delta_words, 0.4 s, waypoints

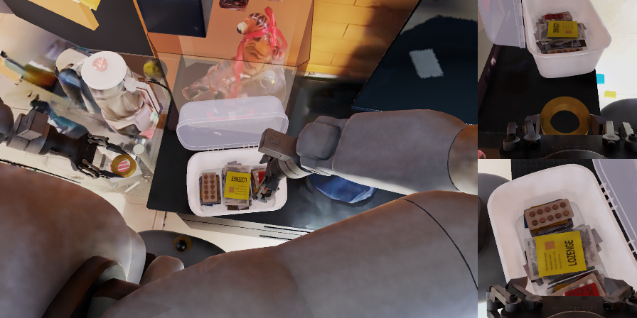R 45 783 242, -36 93 7, 25 2 97, 93. L -297 766 276, 68 73 -6, -9 0 -100, 60. Camera 908, 0 93 36, 100 0 0

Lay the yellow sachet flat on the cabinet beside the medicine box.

R left 20 down 5 near 2 tipaway 2 ccw 8 tipleft 2 L right 0 tipaway 0 close 7
